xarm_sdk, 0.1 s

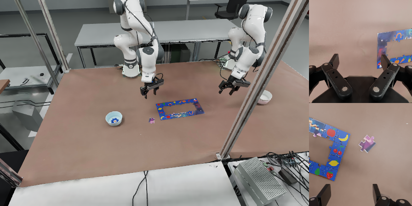R 544 -399 173, 1 1 -100, 45 -89 0, 72. L 587 145 172, 0 -25 -97, 1 -97 25, 84. Camera 1492 -486 987, -73 9 -68, 12 99 0
right.set_servo_cartesian([543.6, -398.6, 172.6, -179.9, -0.9, 26.9])
right.set_gripper_position(694)
left.set_servo_cartesian([586.5, 145.0, 171.7, 165.3, 0.5, 0.7])
left.set_gripper_position(814)

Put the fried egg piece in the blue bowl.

right.set_servo_cartesian([535.9, -365.8, 187.2, -180.0, -0.2, 25.0])
right.set_gripper_position(770)
left.set_gripper_position(813)
